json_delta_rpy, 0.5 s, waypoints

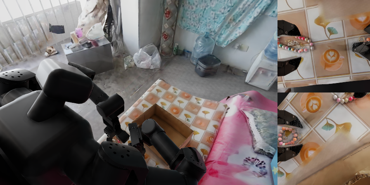R 256 -111 14, 0 0 -100, 74 -68 0, 12. L 259 62 30, 0 0 -100, -99 12 0, 20. Camera -53 -360 963, 57 43 -70, 60 -80 0

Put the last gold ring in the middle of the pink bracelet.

{"right": {"grip": 0.00}, "left": {"position": {"x": 1.6, "y": 1.2, "z": 10.8}, "rotation": {"roll": 0.2, "pitch": 0.0, "yaw": 0.1}}}
